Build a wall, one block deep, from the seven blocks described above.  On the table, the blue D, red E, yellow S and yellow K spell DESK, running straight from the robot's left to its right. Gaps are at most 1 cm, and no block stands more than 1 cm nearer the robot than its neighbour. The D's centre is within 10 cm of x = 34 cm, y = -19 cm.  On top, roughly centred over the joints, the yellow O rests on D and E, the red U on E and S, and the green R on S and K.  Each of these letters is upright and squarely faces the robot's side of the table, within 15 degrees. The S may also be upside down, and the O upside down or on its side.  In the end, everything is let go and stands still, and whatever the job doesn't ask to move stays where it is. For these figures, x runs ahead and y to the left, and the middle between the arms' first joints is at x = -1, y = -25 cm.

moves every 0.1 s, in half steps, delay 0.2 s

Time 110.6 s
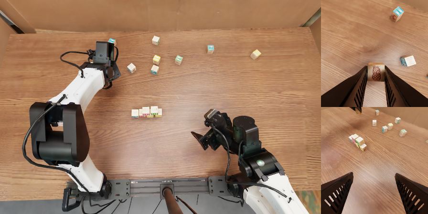C570 R538671291447564556573500569094 L442680351478585547590499544029

L544490462498562501490
L544486465500564500490
L545480467502566499490
L547480466503566498490
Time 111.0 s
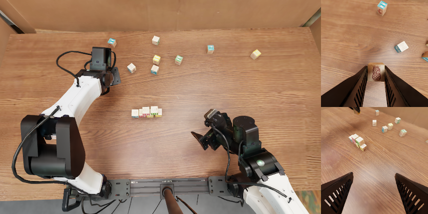C570 R538671291447564556573500569094 L446678345489586550598501521029

L550482466503566498490
L550484463503566498490
L550484463503566498490
L549486459503566498490
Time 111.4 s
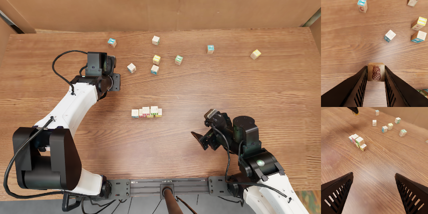C570 R538671291447564556573500569094 L451677340503586550600501493029

L549486456503566498490
L549486456503568498490
L549484456503568498490
L550482457505568496490
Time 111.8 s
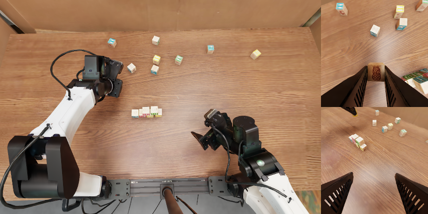C570 R538671291447564556573500569094 L456676334516587546594501465029

L550482457506566495490
L550478460506566495490
L550476460508566494490
L551474465511566494490
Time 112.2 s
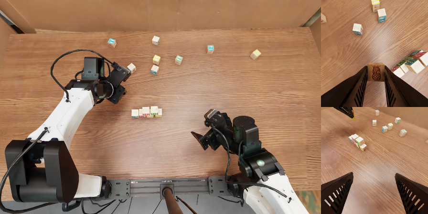C570 R538671291447564556573500569094 L461676327528589537580500440029

L552468472512566493490
L554464472512568493490
L554460478514568492490
L557466478515568490490
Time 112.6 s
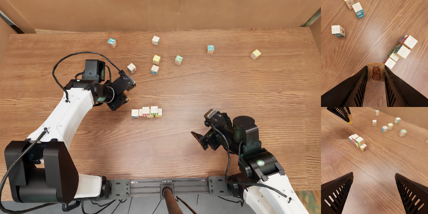C570 R538671291447564556573500569094 L465677319537590524560497420029

L559474474513568490490
L556482471510566490490
L557486472507566489490
L548502480507554489490
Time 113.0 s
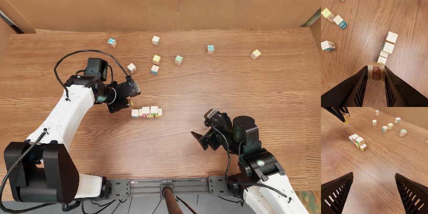C570 R538671291447564556573500569094 L470674314542590514535498406029

L543510489508542488490
L535514493507532489490
L532512492504524489490
L528516490501518489490
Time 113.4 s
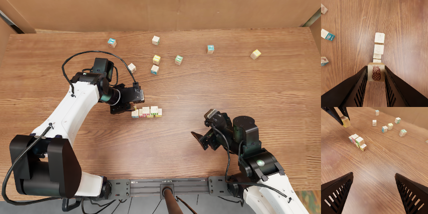C570 R538671291447564556573500569094 L474675311545589505513499401029

L525518490498514488490
L526522487497512490490
L524524486497510490490
L524524486497508490490
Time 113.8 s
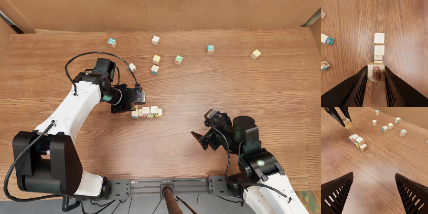C570 R538671291447564556573500569094 L474677311545589505507502400029

L524520486496508488490
L523514487494508489490
L523508487494508489490
L523506487497508490490
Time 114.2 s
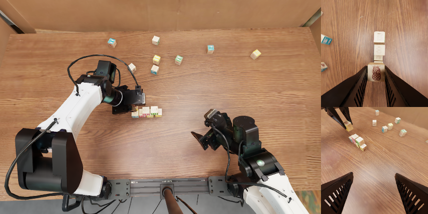C570 R538671291447564556573500569094 L475680311545589505507502400029

L523504487497508490490
L523504487497508490490
L520502489498506491490
L512502493498504494490
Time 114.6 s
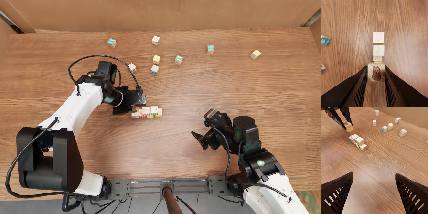C570 R538671291447564556573500569094 L475680311546589504506501400029

L508502497
hold
hold
hold
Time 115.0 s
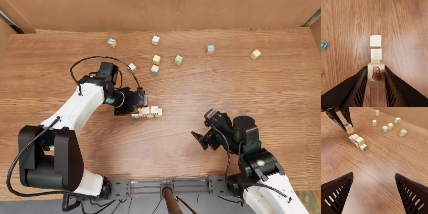C570 R538671291447564556573500569094 L477680309549587501504500400029

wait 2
L500506500
L503512500500502500490
L502520499
L500524500
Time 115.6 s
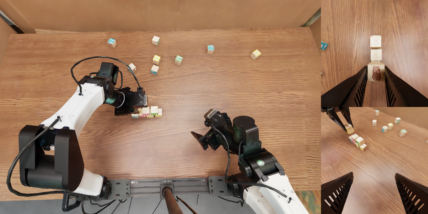C570 R538671291447564556573500569094 L478681309549587502503500400029

L499524498
L499522498
L499522498
L499520498
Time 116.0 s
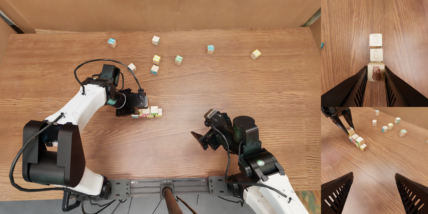C570 R538671291447564556573500569094 L478685310549587501503500400029

L499518498
L499516498
L497514500
L497510500
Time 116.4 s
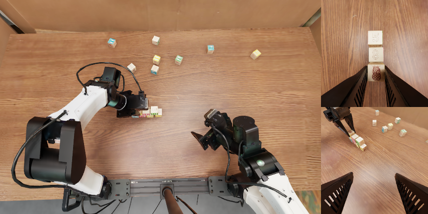C570 R538671291447564556573500569094 L478688309549587501502500400029

L497506500
L498502501
hold
hold
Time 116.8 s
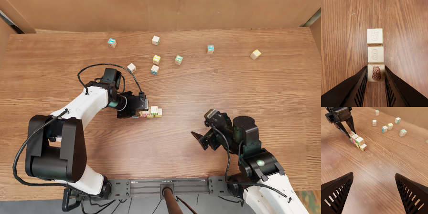C570 R538671291447564556573500569094 L478690309549587501502500400029

L498500501500498500527
L498500501500498500527
L498500501500500500516
hold
hold
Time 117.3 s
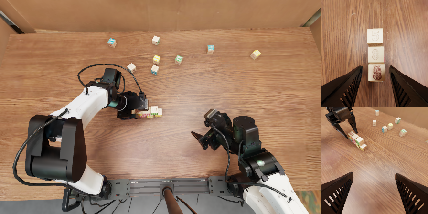C570 R538671291447564556573500569094 L478690309549587501502500400055

hold
L500452510504500499500
L502404519510500500500
L495382504512500498539
L488374492517498499539
L488408482514500499518
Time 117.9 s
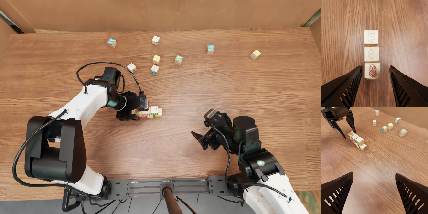C570 R538671291447564556573500569094 L478685307549587497502496400065

L489442493512500498500
L489464499509500498500
L490468497507498499500
L491466495507498499500
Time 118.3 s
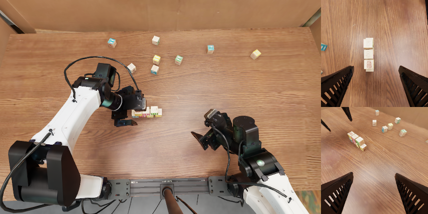C570 R538671291447564556573500569094 L477674303549587499501498400094

L491466492507498499500
L491472495507498499500
L493478498507500499500
L493482498
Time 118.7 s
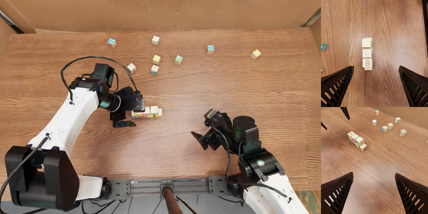C570 R538671291447564556573500569094 L476672302549587499502498400094

L493482498
L493482498
L494482499
L496486501
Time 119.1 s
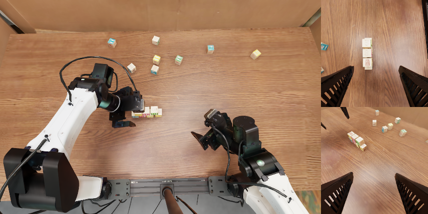C570 R538671291447564556573500569094 L476672302549587499501499400094

L498492501
L500496500
hold
hold
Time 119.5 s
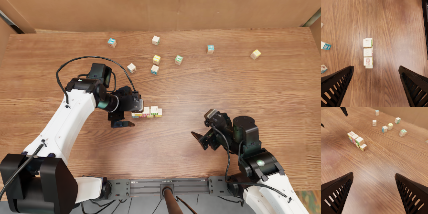C570 R538671291447564556573500569094 L475670302549587501502501400094

hold
hold
hold
hold
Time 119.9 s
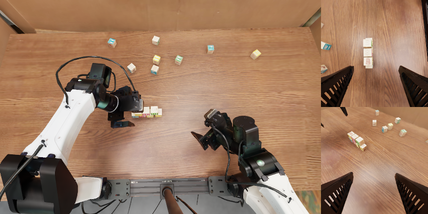C570 R538671291447564556573500569094 L475670302549587502502501400094

hold
hold
hold
hold
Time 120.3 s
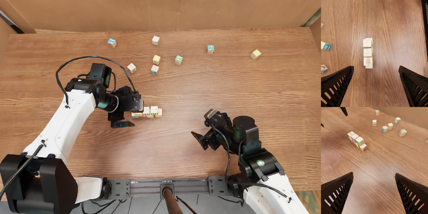C570 R538671291447564556573500569094 L475670302549587502502501400094

hold
hold
hold
hold
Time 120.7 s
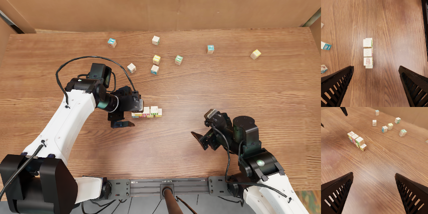C570 R538671291447564556573500569094 L475670302549587502502501400094

done
